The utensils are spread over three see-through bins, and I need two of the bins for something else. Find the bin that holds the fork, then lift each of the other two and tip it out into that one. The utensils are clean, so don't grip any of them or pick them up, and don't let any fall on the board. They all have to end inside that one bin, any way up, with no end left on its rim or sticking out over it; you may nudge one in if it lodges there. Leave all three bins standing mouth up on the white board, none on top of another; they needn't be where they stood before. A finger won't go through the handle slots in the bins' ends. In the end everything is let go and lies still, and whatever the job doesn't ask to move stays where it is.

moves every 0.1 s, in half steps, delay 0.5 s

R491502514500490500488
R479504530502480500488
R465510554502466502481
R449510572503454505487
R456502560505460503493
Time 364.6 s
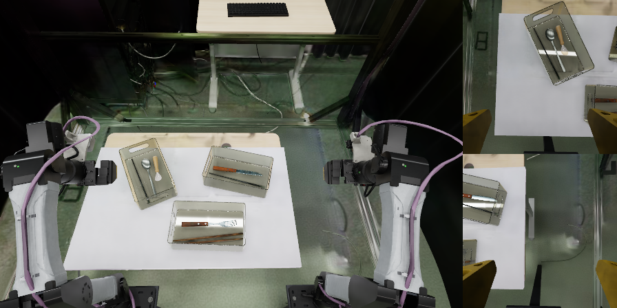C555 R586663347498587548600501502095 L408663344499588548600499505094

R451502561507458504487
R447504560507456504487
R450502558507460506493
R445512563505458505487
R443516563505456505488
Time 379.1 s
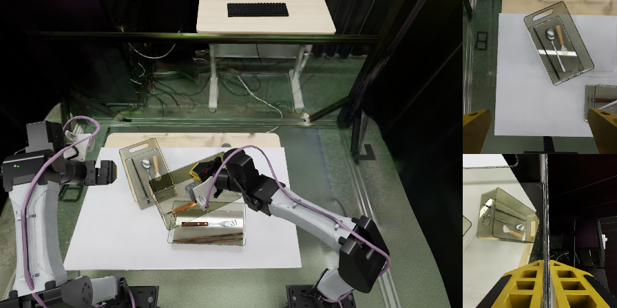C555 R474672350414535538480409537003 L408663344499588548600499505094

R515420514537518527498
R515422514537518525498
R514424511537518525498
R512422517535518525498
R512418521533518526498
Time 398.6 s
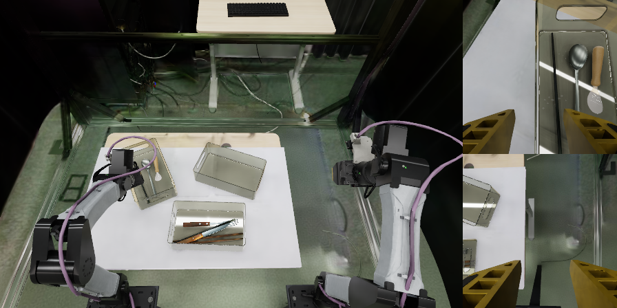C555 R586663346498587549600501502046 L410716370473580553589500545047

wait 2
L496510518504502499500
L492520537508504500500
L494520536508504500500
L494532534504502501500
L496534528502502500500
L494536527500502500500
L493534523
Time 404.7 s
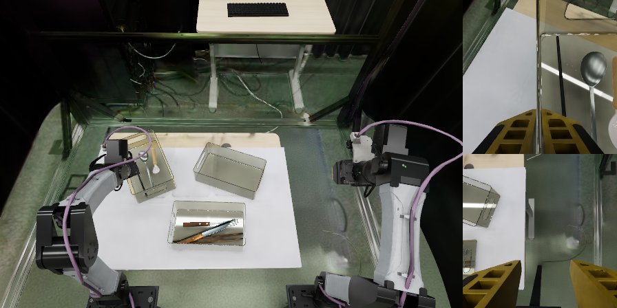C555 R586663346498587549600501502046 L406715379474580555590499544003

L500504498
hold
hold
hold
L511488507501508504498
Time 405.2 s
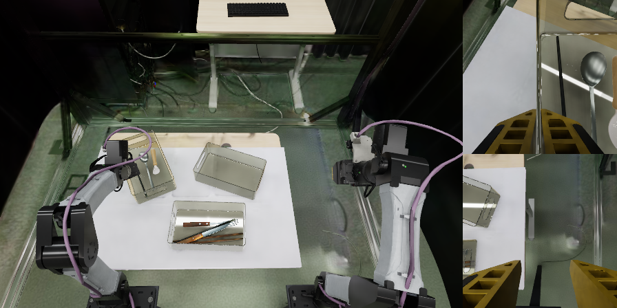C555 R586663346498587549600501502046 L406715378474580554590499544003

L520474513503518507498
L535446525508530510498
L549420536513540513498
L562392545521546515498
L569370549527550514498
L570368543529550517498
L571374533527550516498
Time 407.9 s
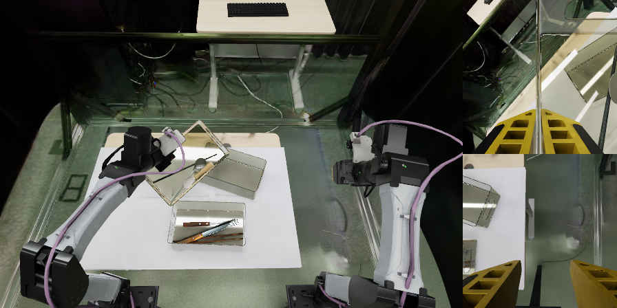C555 R586663346498587549600501502046 L457676380533552579565548441003

L576456462538552513498
L575458460538552513498
L573460457539552511498
L574462455540552511498
L572464455541550509498
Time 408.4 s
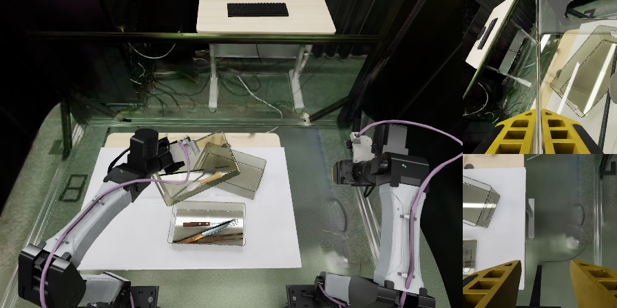C555 R586663346498587549600501502046 L470671375551545573540563433003

L570468453543550510498
L568468452543550508498
L565470451545548508498
L561470450550546505498
L557472447553544502498
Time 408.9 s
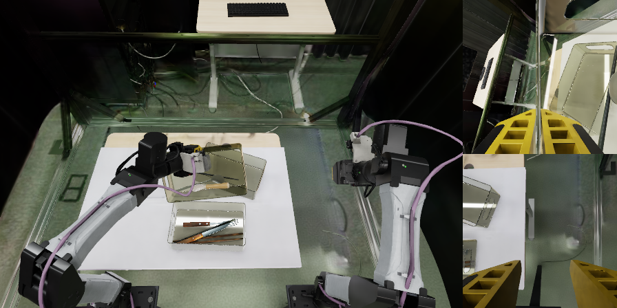C555 R586663346498587549600501502046 L483670368567540562513576437003

L541464448559534495498
L526452449563526486498
L512448456555518482498
L506446466545512482498
L504450474537508484498
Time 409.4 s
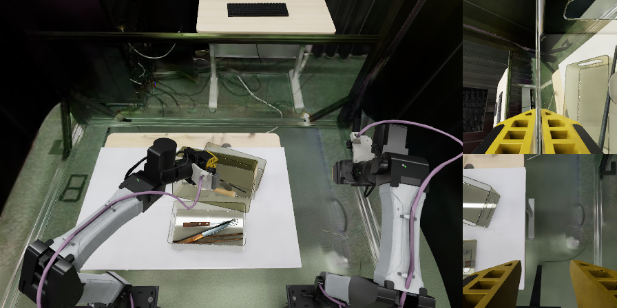C555 R586663346498587549600501502046 L494670360580534550492588453003

L501458478530506486498
L501464480525506489498
L500468482523506491498
L502470482523506491498
L502472482521506490498
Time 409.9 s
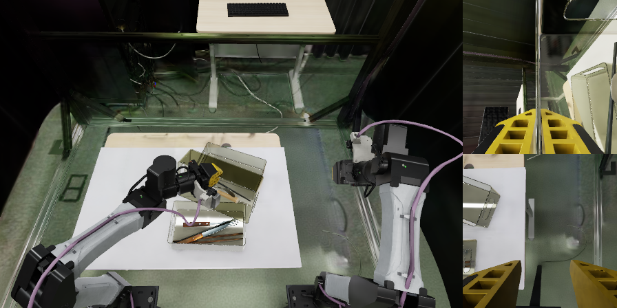C555 R586663346498587549600501502046 L497672352586523546489596473003

L504470484518506492498
L505464489518504492498
L504460491518504492498
L504460491518504492498
L504462493516504493498
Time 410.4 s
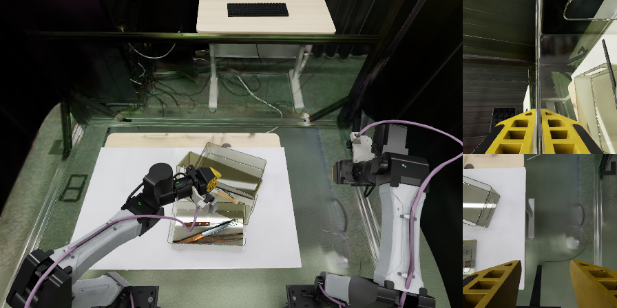C555 R586663346498587549600501502046 L496673349587519546491597478003

L504464493516504493498
L503468495513504495498
L503476497510502494498
L502486498507502497498
L502494500
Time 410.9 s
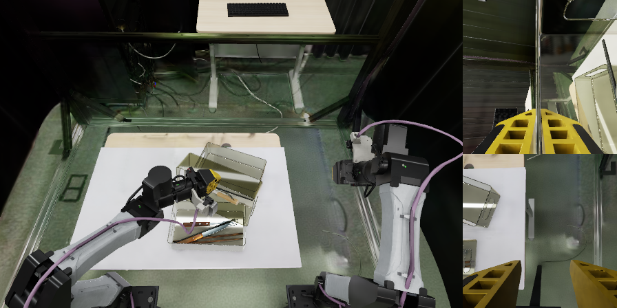C555 R586663347498587549600501502046 L496673348587517546491598480003

hold
hold
hold
L500502500507498495498
L498504498514498491498
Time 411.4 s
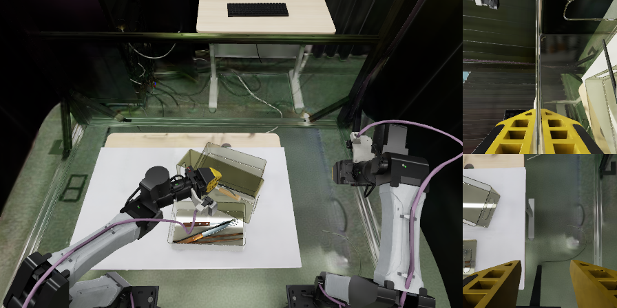C555 R586663347498587549600501502046 L496669347588511545494599487003

L492516488524498487498
L486528480528498484498
L480526471535496481498
L477514464541496481498
L476494460546496478498
L472484459547494476498
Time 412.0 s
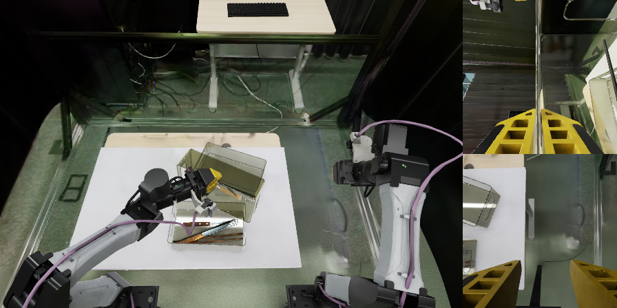C555 R586663347498587549600501502046 L496669346589507545496600491003

L478476472535494479498
L481482477532492485499
L484488482531492491498
L486502482528490494498
L488510491517490498498
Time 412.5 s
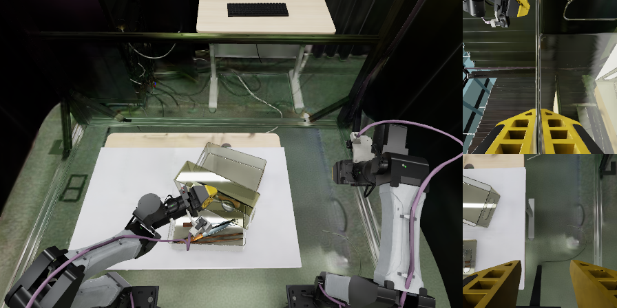C555 R586663347498587549600501502046 L493677338590492543505599509003

L491512494512492501498
L493510496510492500498
L495514495510492502498
L495518493507492506498
L495522495506492508498
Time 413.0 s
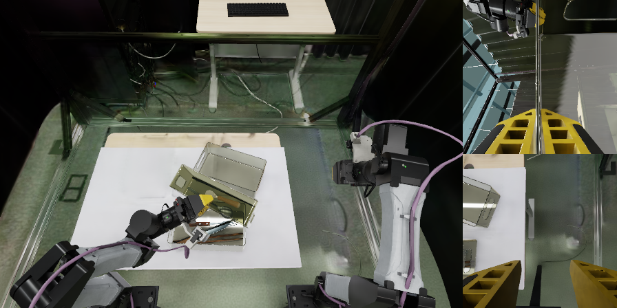C555 R586663347498587549600501502046 L491675331589477539512595528003

L494522501505490507498
L493518505501490504498
L494514507500492502498
L494512509498492502498
L493512511498492502498
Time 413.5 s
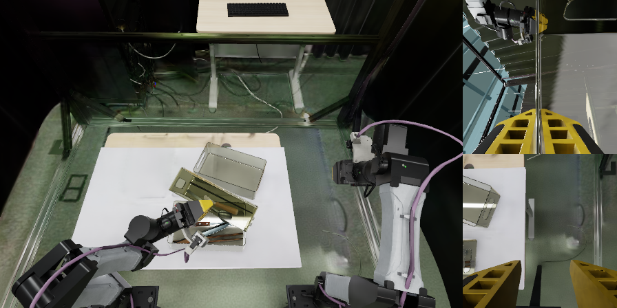C555 R586663347498587549600501502046 L491675328590475537512593535003

L493516511495492503498
L493518511495492503498
L493518511495492503498
L496514509495494503498
L498510508
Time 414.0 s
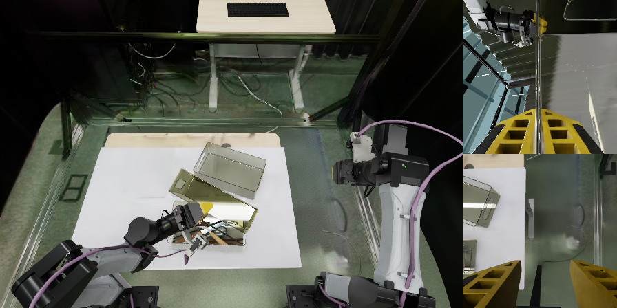C555 R586663347498587549600501502046 L491675327590474536511592538003

L501508506
L502508502
L502508502
L502508500
L502508500
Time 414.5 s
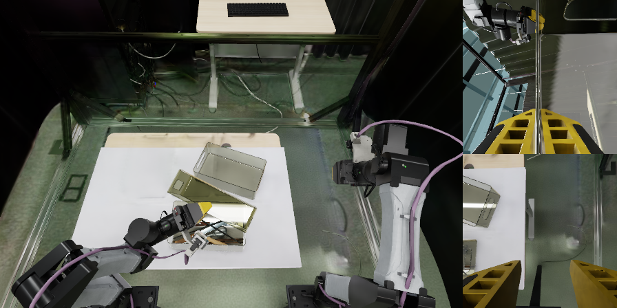C555 R586663347498587549600501502046 L490676328589475539509592537003

L502506500
L502506500
hold
hold
hold
hold
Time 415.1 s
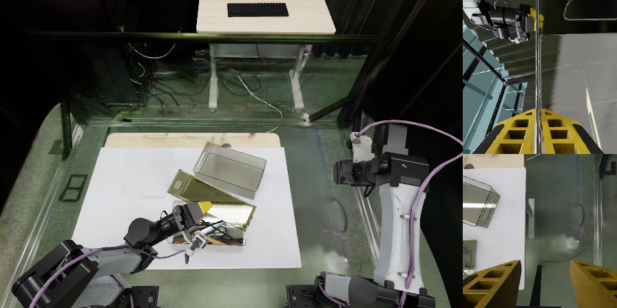C555 R586663347498587549600501502046 L490677328588476540509592537003

hold
L502498500495500503498
L505498505490500508498
L499472514485496505498
L491440523482492498498
L475408535482484481498
L461394546478478470498
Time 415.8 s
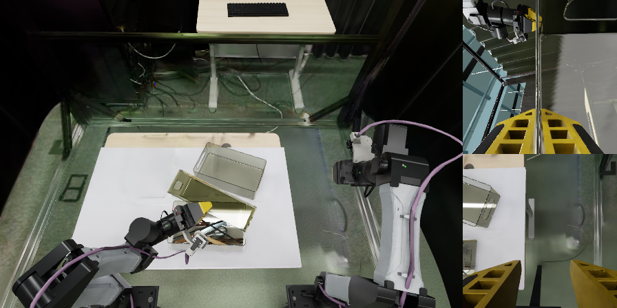C555 R586663347498587549600501502046 L490678328589477540508593536003

L447416562469470466498
L441434569462468467498
L439450570461468464498
L437454570461470462498
L435456567462470460498
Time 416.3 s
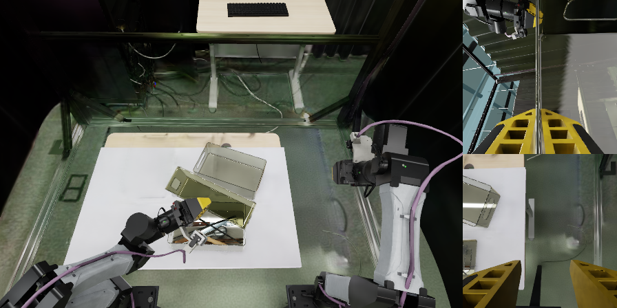C555 R586663347498587549600501502046 L489671330587480544508595529003

L434452565464470459498
L434452563467468456498
L433454561469468456498
L431460560471468454498
L430464562471468454498
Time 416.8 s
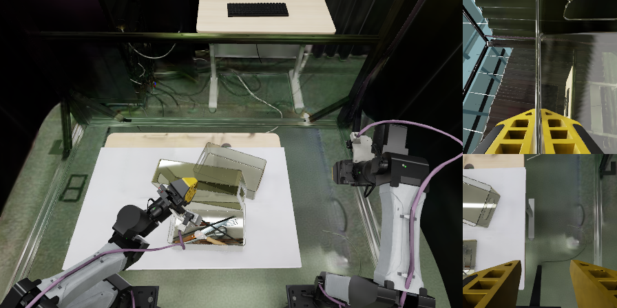C555 R586663347498587549600501502046 L478665342573479565519598510003

L430470562469468454498
L432476562469470454498
L431480560470470452498
L431484558472470453498
L432488554472468453498
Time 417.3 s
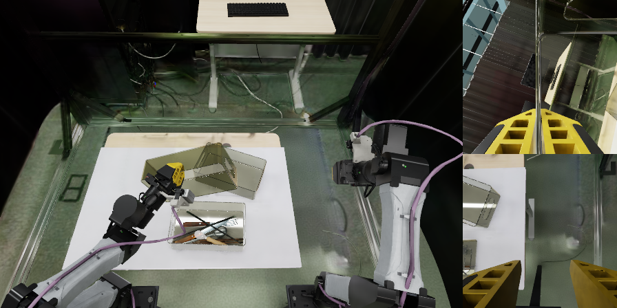C555 R586663347498587549600501502046 L467663354553483583538593495003

L433490552474468453498
L433492550474468453498
L433494550476468451498
L434500546476466451498
L434502544476466451498
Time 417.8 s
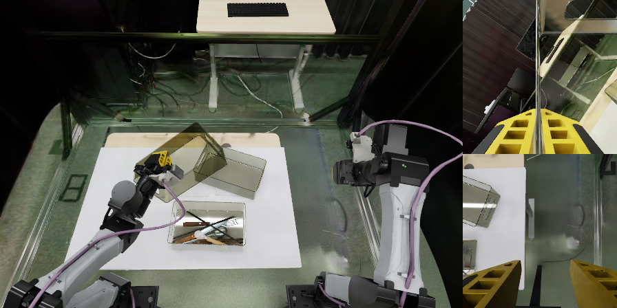C555 R586663347498587549600501502046 L454665365531493595558580487003

L436508539476466451498
L436510537478464452498
L437516533478464452498
L440522529478464454498
L441528523478464454498
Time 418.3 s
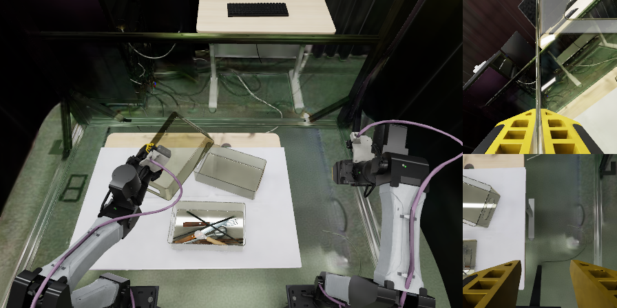C555 R586663347498587549600501502046 L442670375510508599576564487003

L442530520478462454498
L443536516478462454498
L446540512478462454498
L447544506477462456498
L450548503475462457498
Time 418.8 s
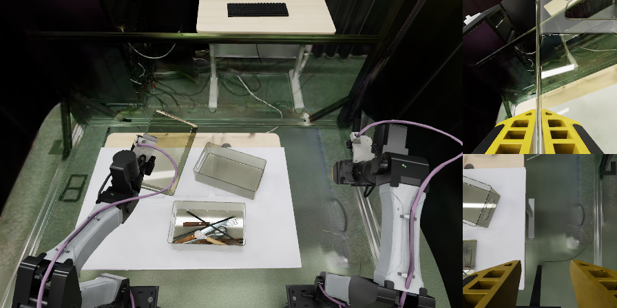C555 R586663347498587549600501502046 L430678381492527596590544495003

L453552499475460457498
L456556496475460457498
L459564491474460459498
L460570487474460459498
L466574486476462462498
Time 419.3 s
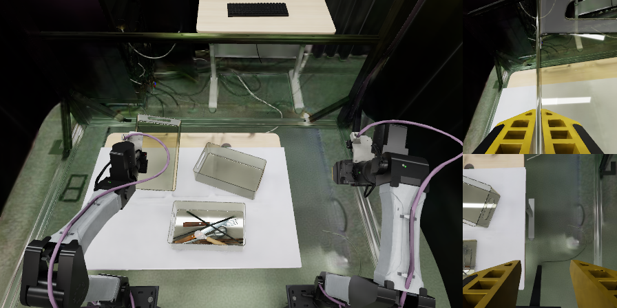C555 R586663347498587549600501502046 L420690383479547586596525509003

L472576487478464462498
L484558490485472468498
L487552501493478476498
L492544508500484482498
L493544515504486484498
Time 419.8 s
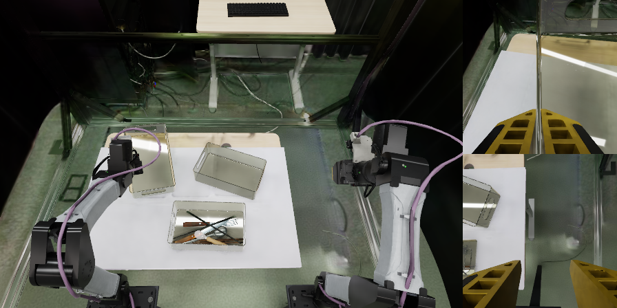C555 R586663347498587549600501502046 L411705381472567569595510528003

L493536511505490489498
L496534501500492490498
L499530494498492491498
L499530494498494491498
L500530490496494491498
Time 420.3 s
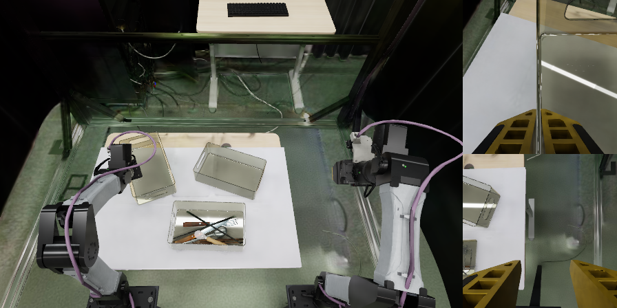C555 R586663347498587549600501502046 L407718380472577558592503540003

L498530489495494493498
L499528487495494493498
L498526489495494493498
L499526487495494493498
L498522489495494493498
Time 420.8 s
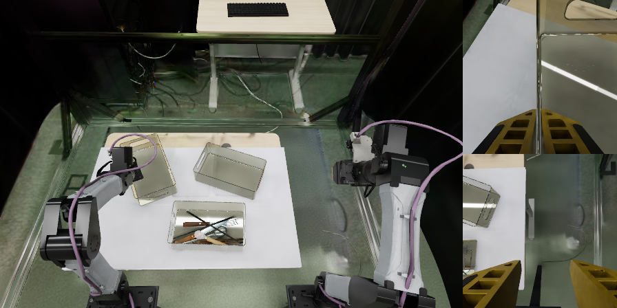C555 R586663347498587549600501502046 L406723380473577558591501542003

L498522489495494493498
L498522489495494495498
L497520487493494494498
L497520487493492494498
L497520487493492494498
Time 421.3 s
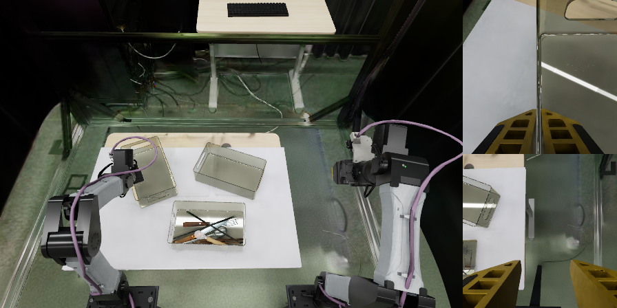C555 R586663347498587549600501502046 L407726380473578557591501542003

L497518487495494497498
L499516487495496497498
L499516487494496499498
L501514488494498499498
L502514490494498499498
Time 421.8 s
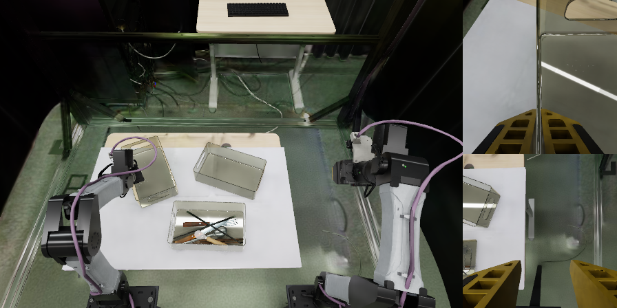C555 R586663347498587549600501502046 L407727380474578557591500542003

L502514490494500499498
L504512491494500499498
L504512491494502499498
L504512491494502499498
L504512491494502499498
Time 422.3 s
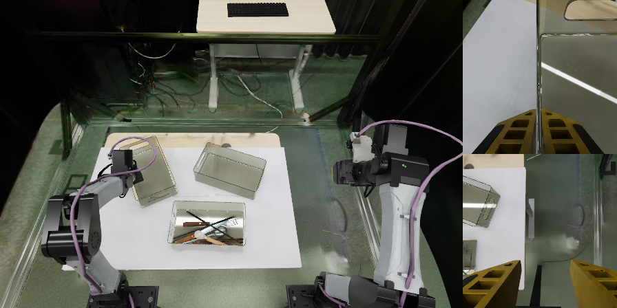C555 R586663347498587549600501502046 L406727380473578556590499545003

L504510491494502499498
L504510491494502499498
L502510490
L502508492
L502506492
L502506492
L504506493
L504506493
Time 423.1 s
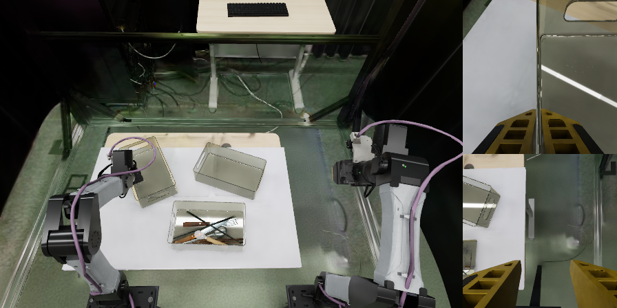C555 R586663347498587549600501502046 L405728379472578556589499546003

L504506493
L502506492
L502506492
L502506492
L502506492
L502506492496502501540
L504506493496502501540
L501502496498502502530
L496486507503502503506
L495478513507500504500
L497480514507500504500
L497480514507500504500
L495480513507500504500
L500470498503500503500
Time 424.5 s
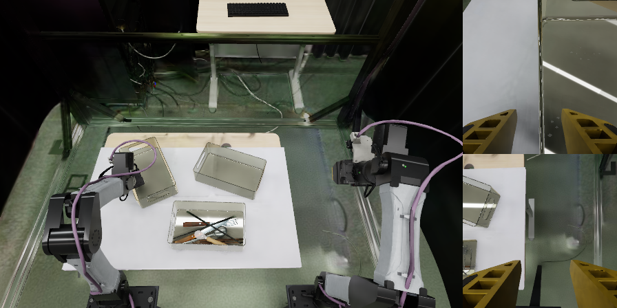C555 R586663347498587549600501502046 L406731377474582552589499545044

L504460481500498502500
L514436458497498503500
L522422439493498503500
L522410439492498500500
L517408444490498500500
L506394475496498499500
L500382498502498500500
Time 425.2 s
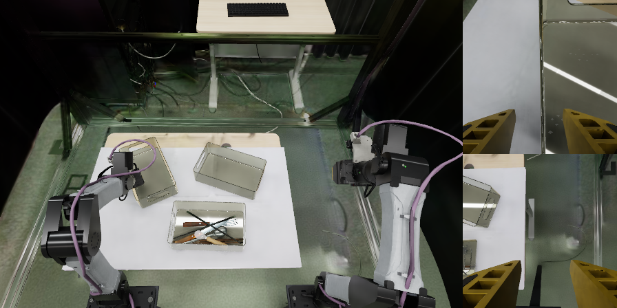C555 R586663347498587549600501502046 L406728376474581552589500545046

L500418500
L500462492
L501502480492498500500
L500512482490498500500
L501506488
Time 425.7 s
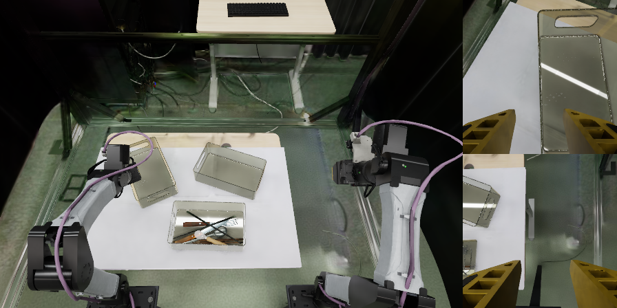C555 R586663347498587549600501502046 L410707371474579555590499544046

L500504492
hold
hold
L502496502
L502496502
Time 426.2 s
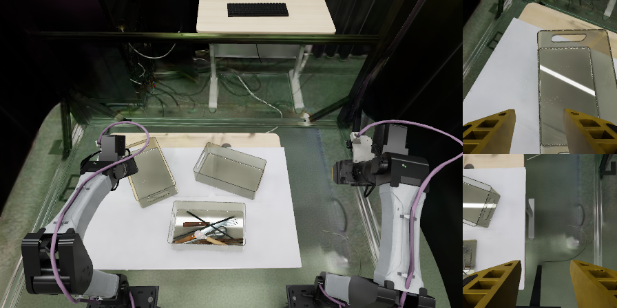C555 R586663347498587549600501502046 L410699371473579555590499544046

L502496502
L500496502
L500496502
L500496502
L500496502
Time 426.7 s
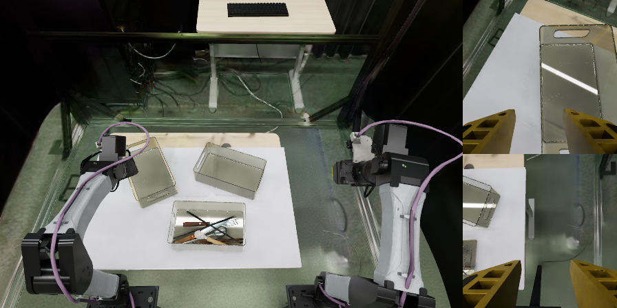C555 R586663347498587549600501502046 L410700370473580553589500545046

L500496502
L500496502
L500496502
L500496502
hold
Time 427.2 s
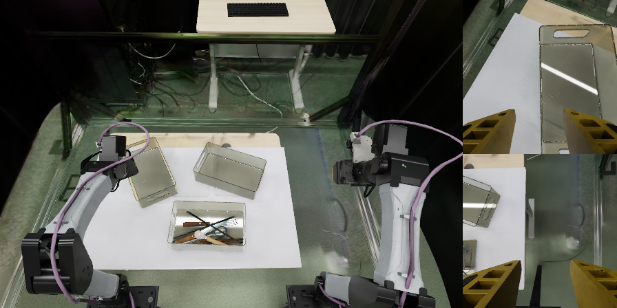C555 R586663347498587549600501502046 L410700370473580553589500545046

hold
hold
hold
hold
hold
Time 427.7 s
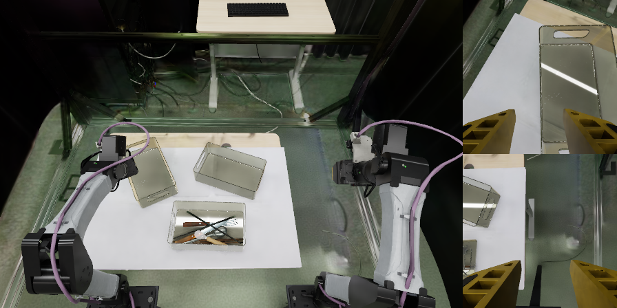C555 R586663347498587549600501502046 L410700370473580553589500545046

done
